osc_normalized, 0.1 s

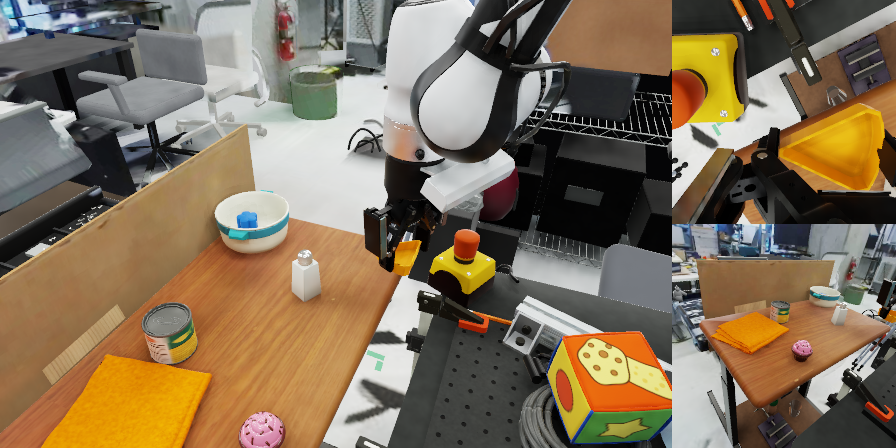R 401 -127 84, 0 0 -100, 42 91 0, 70. Camera 254 422 507, 36 -76 -55, -90 -43 0

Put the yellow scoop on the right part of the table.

[0.044, -0.051, -0.021, 0.000, 0.000, 0.000, 0.33]
